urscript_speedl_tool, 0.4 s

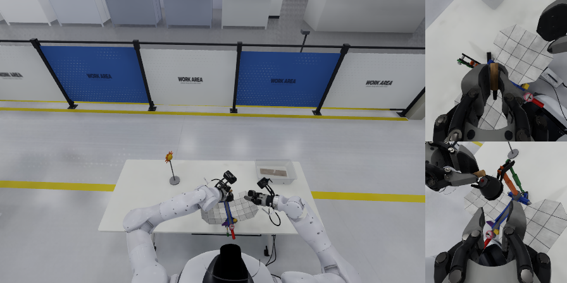R 195 974 543, -83 36 42, 55 46 69, 36. L 97 968 564, 54 67 51, 66 4 -75, 11. Camera 1323, 0 71 70, 100 0 0

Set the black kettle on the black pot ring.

speedl(in_tool([0.000, 0.000, 0.000, 0.00, 0.00, 0.00]), a=5) # right
rq_move(177) # right
speedl(in_tool([-0.007, 0.000, 0.007, 0.00, 0.00, 0.00]), a=5) # left
rq_move(255) # left
